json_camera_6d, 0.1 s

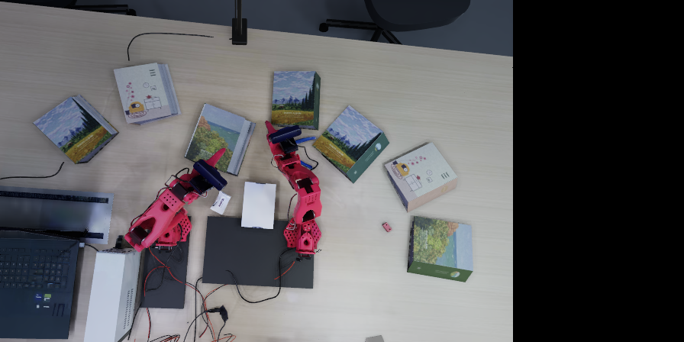R 39 -130 962, -28 -66 70, 24 66 71, 32. L -109 -14 841, 39 -36 85, -45 72 52, 69. Camera 945, 5 -17 -98
{"right": {"position": [0.039, -0.130, 0.962], "rotation": [0.929, -0.369, 0.022, 0.244, 0.656, 0.714], "gripper": 0.032}, "left": {"position": [-0.109, -0.014, 0.841], "rotation": [0.799, 0.589, -0.120, -0.455, 0.723, 0.521], "gripper": 0.069}}

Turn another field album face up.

{"right": {"position": [0.044, -0.142, 0.969], "rotation": [0.938, -0.345, 0.019, 0.225, 0.651, 0.725], "gripper": 0.020}, "left": {"position": [-0.109, -0.014, 0.841], "rotation": [0.800, 0.588, -0.120, -0.454, 0.723, 0.521], "gripper": 0.069}}
